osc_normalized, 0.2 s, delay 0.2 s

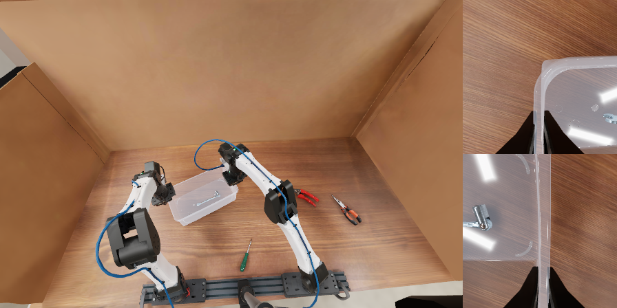R 412 16 95, 2 8 -100, 41 -91 -6, 8. L 351 326 91, 15 -1 -99, 41 -91 7, 7. Camera -48 27 900, 63 -1 -78, -5 -100 -3

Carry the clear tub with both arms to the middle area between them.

[-0.029, -0.153, 0.003, 0.008, 0.003, 0.006, 1.00, -0.010, -0.148, 0.043, 0.007, 0.012, -0.001, 1.00]
